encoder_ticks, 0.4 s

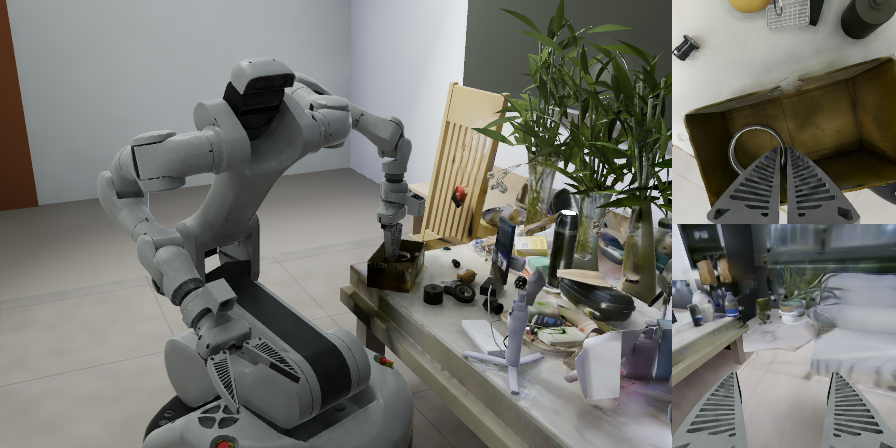R joints -126 9 8 -163 2 -18 10, 336 -267 174, 93 -2 -38, -2 -100 0, 119. L joints 149 13 -70 -133 -38 61 -40, -120 556 51, 1 -1 -100, 24 -97 1, 5. Base. Camera 1147 -859 846, -69 64 -34, 68 73 0
611,2151,2137,199,2068,1843,2167,119,3744,2198,1247,530,1610,2741,1597,5,0,0,2048

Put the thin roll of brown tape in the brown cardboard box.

611,2151,2137,199,2068,1843,2167,119,3739,2205,1269,544,1613,2725,1617,0,0,0,2048
